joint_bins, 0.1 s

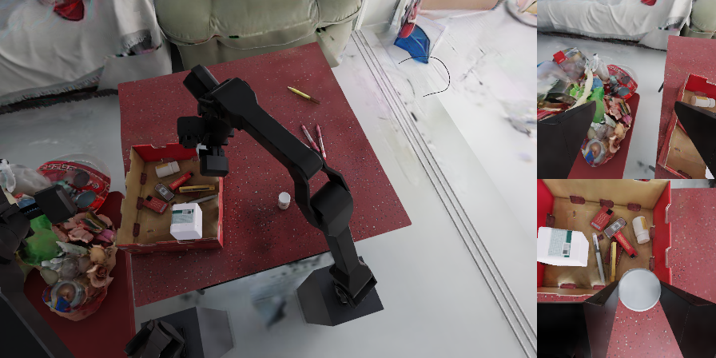R joints 27 120 120 -69 -17 -51, 403 35 182, 18 42 -89, 98 -17 12, 37. L joints 32 69 76 -48 10 15, 304 384 286, 72 24 -65, 25 -97 -8, 86. Camera -8 -15 802, 42 -12 -90, -28 -96 -1

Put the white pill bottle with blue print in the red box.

129 131 115 142 130 131 76 128 128 128 128 128 128 255
